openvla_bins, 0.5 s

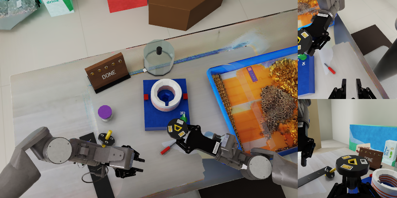R 81 101 848, -91 -39 14, 41 -85 32, 20. L -27 193 801, 76 32 57, -18 94 -29, 20. Camera 985, 0 -36 -93

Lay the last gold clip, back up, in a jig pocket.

126 119 135 127 140 163 0 103 159 147 142 102 194 75
